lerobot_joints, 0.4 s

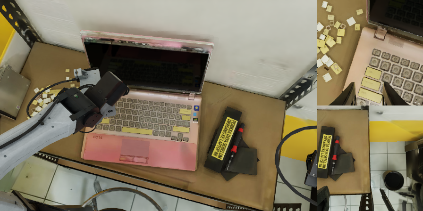R joints -12 78 99 -83 -5 -12, 280 -356 311, 47 -2 -88, 0 -100 2, 98. L joints -28 97 69 -48 -24 -52, 343 206 102, 39 25 -89, 47 -88 -4, 30. Camera 123 -36 895, 31 8 -95, 25 -97 0
{"right_j1.pos": -12.5, "right_j2.pos": 78.0, "right_j3.pos": 99.0, "right_j4.pos": -83.5, "right_j5.pos": -5.0, "right_j6.pos": -11.6, "right_grip.pos": 100, "left_j1.pos": -27.6, "left_j2.pos": 96.9, "left_j3.pos": 68.9, "left_j4.pos": -47.6, "left_j5.pos": -23.8, "left_j6.pos": -52.1, "left_grip.pos": 30}

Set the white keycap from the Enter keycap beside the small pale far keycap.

{"right_j1.pos": -12.5, "right_j2.pos": 78.0, "right_j3.pos": 99.0, "right_j4.pos": -83.5, "right_j5.pos": -5.0, "right_j6.pos": -11.6, "right_grip.pos": 100, "left_j1.pos": -17.2, "left_j2.pos": 93.7, "left_j3.pos": 65.3, "left_j4.pos": -45.5, "left_j5.pos": -20.7, "left_j6.pos": -45.7, "left_grip.pos": 30}
